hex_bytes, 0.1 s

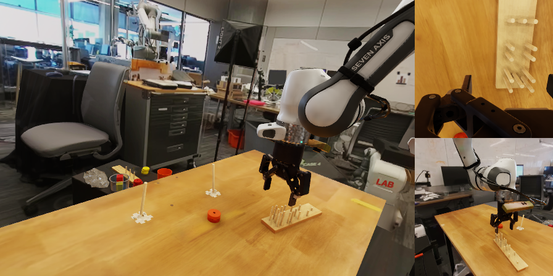R 242 326 570, 2 100 -2, 52 -3 -85, 87. Camera 401, 4 30 95, 99 -13 0

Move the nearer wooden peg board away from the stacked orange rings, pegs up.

85281E80380B80F806023
